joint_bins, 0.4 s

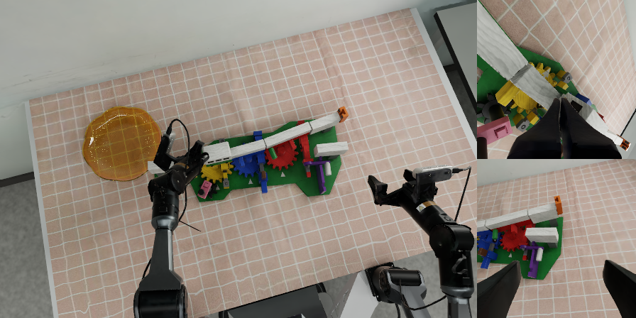R joints -16 49 -46 19 46 -16, 254 -317 259, 73 3 -69, -9 -99 -13, 90. L joints -11 110 -85 -29 40 -41, 465 123 140, 42 -40 -81, 58 -57 58, 0. Camera 167 97 1180, 25 -7 -97, -27 -96 0

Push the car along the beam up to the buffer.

128 128 128 128 128 128 227 96 137 114 163 119 65 0
